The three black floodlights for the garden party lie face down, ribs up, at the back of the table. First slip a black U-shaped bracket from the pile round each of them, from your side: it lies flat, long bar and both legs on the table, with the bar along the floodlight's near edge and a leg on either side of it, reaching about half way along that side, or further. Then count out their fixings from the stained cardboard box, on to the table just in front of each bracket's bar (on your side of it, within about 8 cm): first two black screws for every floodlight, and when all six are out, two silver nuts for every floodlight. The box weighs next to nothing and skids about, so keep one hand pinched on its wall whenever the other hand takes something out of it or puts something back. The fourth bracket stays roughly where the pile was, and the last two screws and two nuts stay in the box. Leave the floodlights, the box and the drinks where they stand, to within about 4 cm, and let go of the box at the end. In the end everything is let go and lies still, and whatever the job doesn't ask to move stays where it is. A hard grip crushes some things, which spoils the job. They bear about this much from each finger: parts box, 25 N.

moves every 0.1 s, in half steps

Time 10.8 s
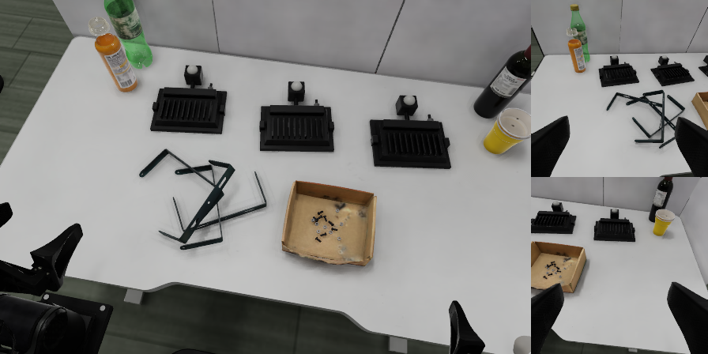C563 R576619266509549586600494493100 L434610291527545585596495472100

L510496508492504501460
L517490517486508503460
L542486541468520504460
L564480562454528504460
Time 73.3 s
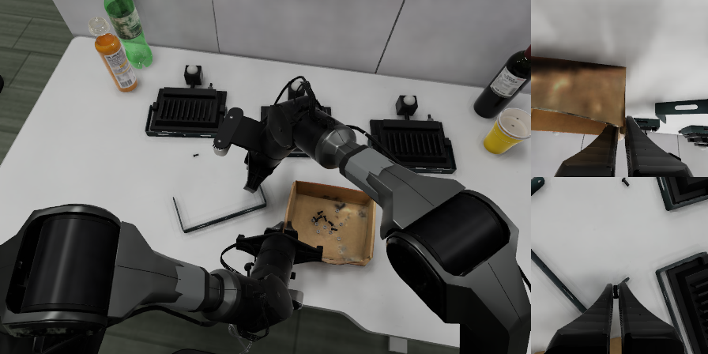C563 R495660338470594519539494592005 L513666307518568571402508517006

R377544581507550503500
R393548570507542503500
R409552559505536503500
R442554537502524502500
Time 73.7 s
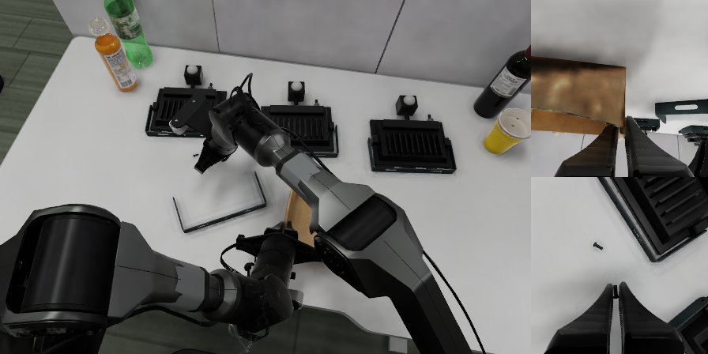C563 R477667350474592529559491580005 L513666307518568571402508517006

R469552518500514500500
R485540505500506500500
R490528502
R492516499
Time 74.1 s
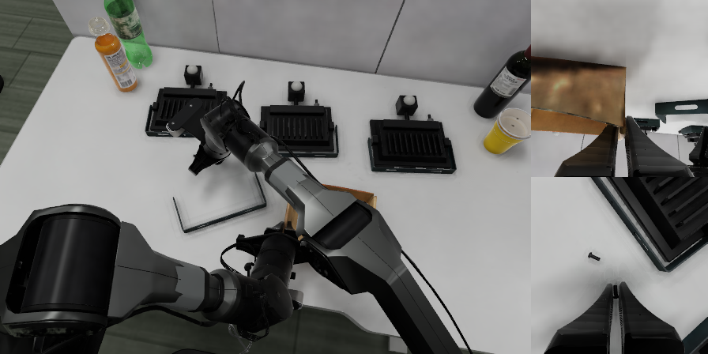C563 R475673352477593529563491577005 L513666307518568571402508517006

R490508500
R490508500
R490508500
R490508500
R490508500
R492508499
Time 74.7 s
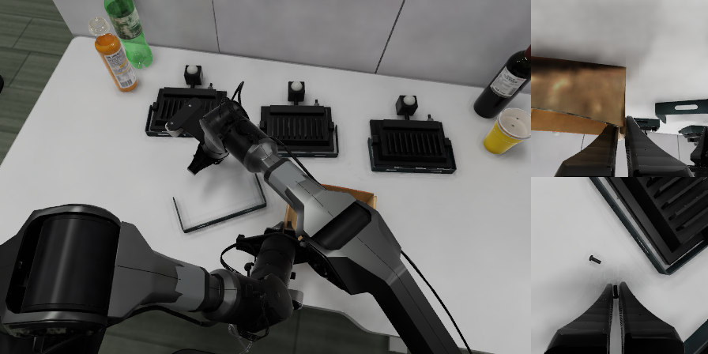C563 R475673352476592530563491577005 L513666307518568571402508517006

R496508499
R500508498
R500504500
hold
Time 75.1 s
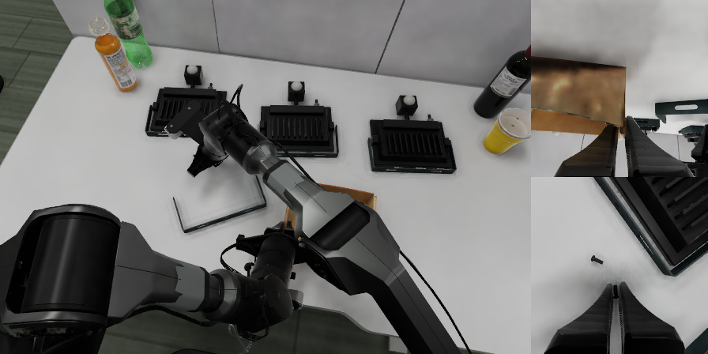C563 R474674352476592530563491577005 L513666307518568571402508517006

hold
R500496502
R500494502
R500494502
R500494502
R500494502
R500496500
R500496500
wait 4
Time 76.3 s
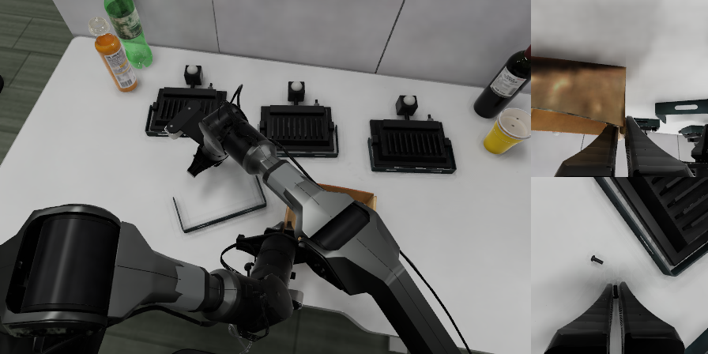C563 R474674352476592530563491577005 L513666307518568571402508517006

hold
hold
hold
hold
hold
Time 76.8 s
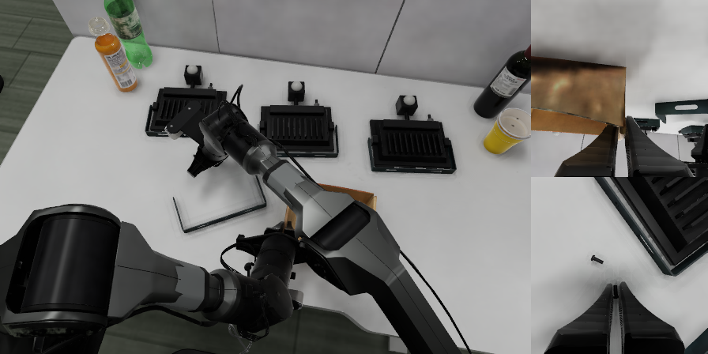C563 R474674351476592530563491577005 L513666307518568571402508517006

R500500500500500500514
R500500500500500500510
hold
hold
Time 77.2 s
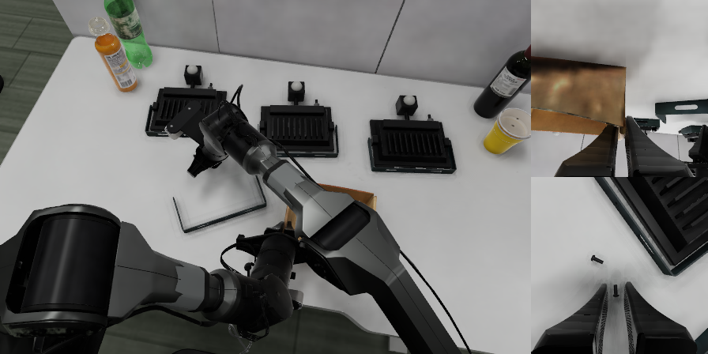C563 R474674351476592530563491577015 L513666307518568571402508517006

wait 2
R500498500
R500494500
R506476497498502498500
R513458494498504498500
R537432479492512499521
R561412467486520499521
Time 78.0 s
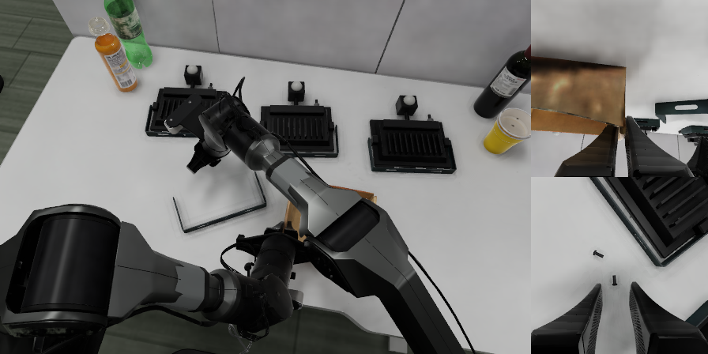C563 R477666349477593530565492576030 L513666307518568571402508517006

R592418449477532498510
R617430440471540495500
R634452431468548494500
R639466424466550494500
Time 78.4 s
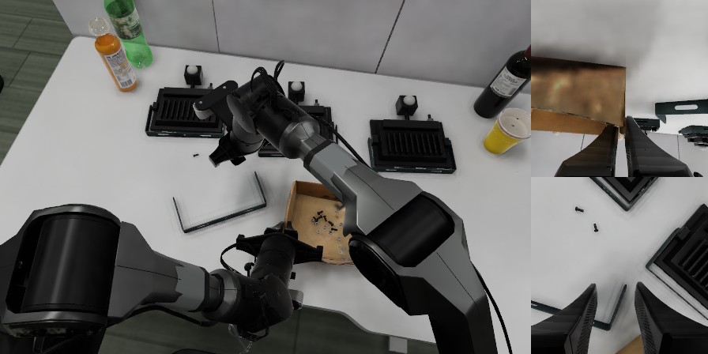C563 R495653340485596522580498560035 L513666307518568571402508517006

R642480419466552492500
R642486419466554492500
R636512422470552489500
R627536426472550489500
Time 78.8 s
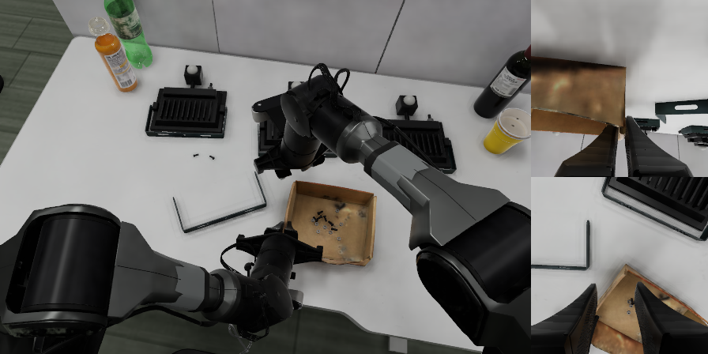C563 R518650328495599510594501535035 L513666307518568571402508517006

R601574439478540490500
R577600455482530493500
R546592475491520496500
R528576489495512497500
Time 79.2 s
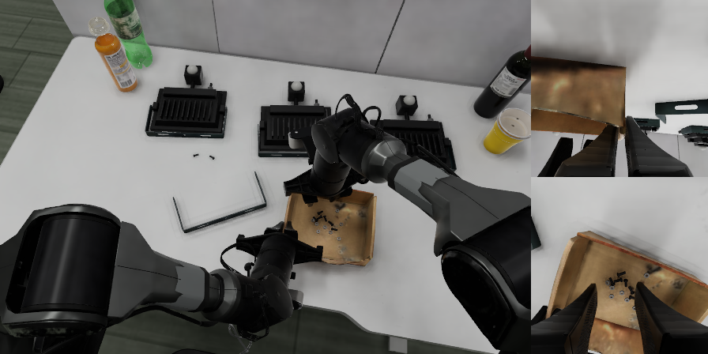C563 R530663320500600502598500519035 L513666307518568571402508517006

R515548495496506499500
R509528496
R508518497
R506514497
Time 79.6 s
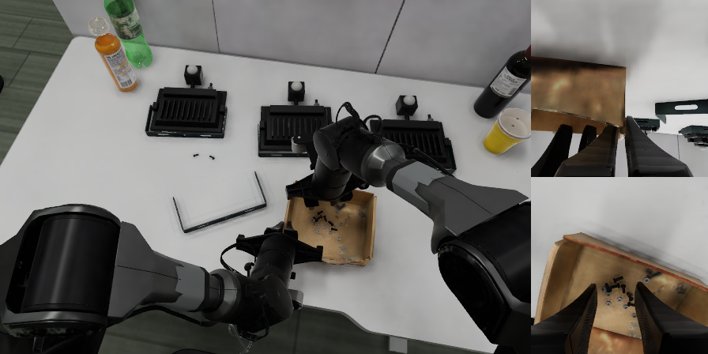C563 R531666320500600502598500517035 L513666307518568571402508517006

R505514495
R505514495
R505512495
R503508495
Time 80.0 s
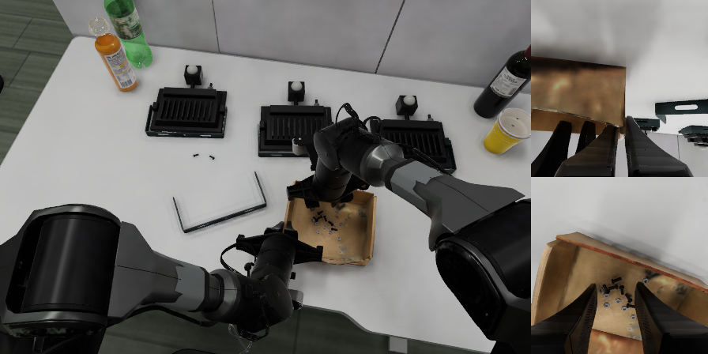C563 R532667320500600501599499517035 L513666307518568571402508517006

R501504496
hold
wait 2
R500506500500500500495
R500512500500500500495
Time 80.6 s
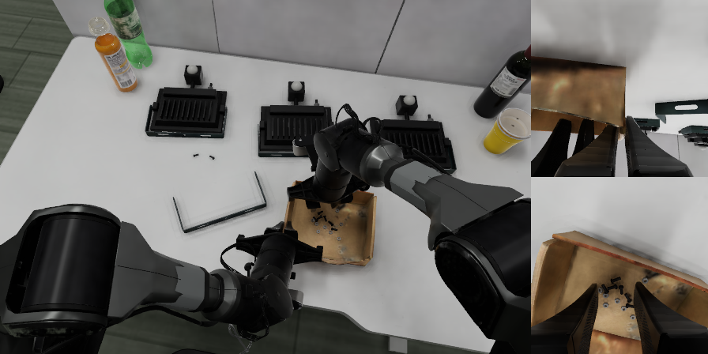C563 R532668319501600500599499517032 L513666307518568571402508517006

R498524502500500500492
R497532507502500500492
R497530507502500500492
R497526507502500502494
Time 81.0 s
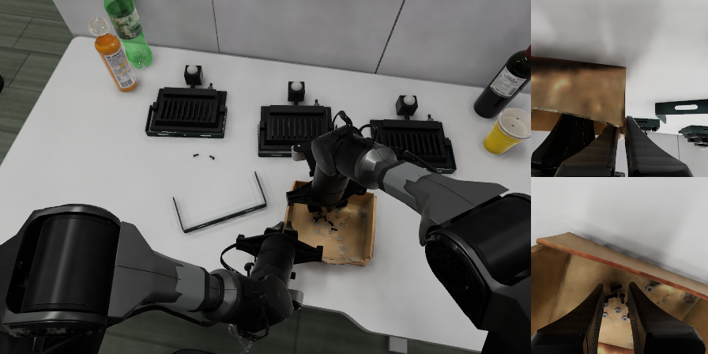C563 R532673319501600499599499517021 L513666307518568571402508517006

R497518505
R497512505
R499506504
R499502504
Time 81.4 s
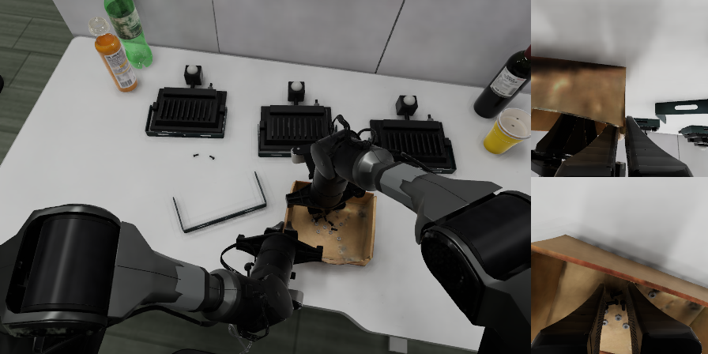C563 R532675319501600500599499517019 L513666307518568571402508517006

R499502504
R499500504
R498500502
R498500498
R497500494
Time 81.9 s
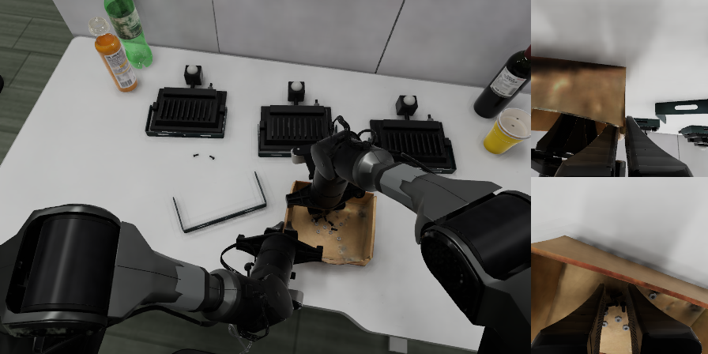C563 R532675319501600500599499517019 L513666307518568571402508517006

R494498491
R494496491
R496496491
R496496491
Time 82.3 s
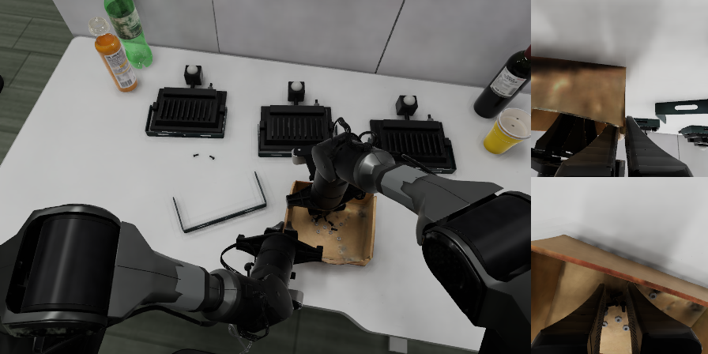C563 R532675319500600501599500516019 L513666307518568571402508517006

R496496491
R496500491
R496502491
R496504491
R496506491
R496506491
R496506491
R496506491
R496506491
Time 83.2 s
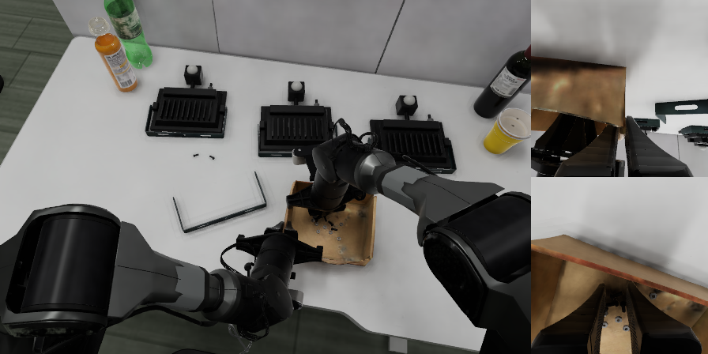C563 R532676319500600501599500516019 L513666307518568571402508517006

R496506491498500498495
R497506492498500498495
R499506492498498498493
R501506492498498498494
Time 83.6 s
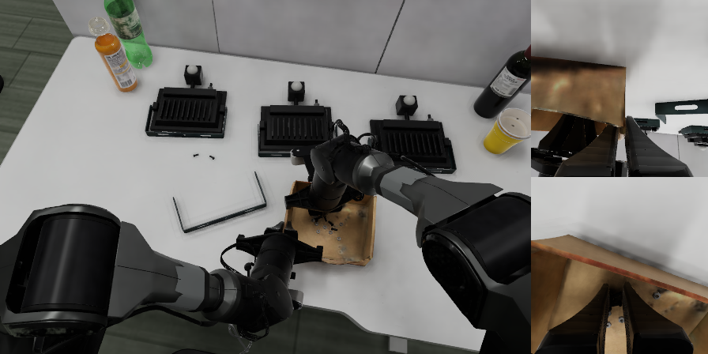C563 R531676319500600502599500516012 L513666307518568571402508517006

R503496493498500498495
R503488493498500498495
R503466491498500498495
R502442489498500498506
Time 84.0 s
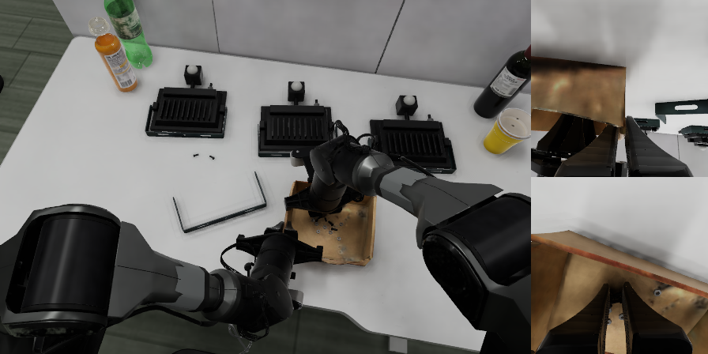C563 R531675318500600501599500516011 L513666307518568571402508517006

R504432491
R502428500
R499446508
R496460513507500503500
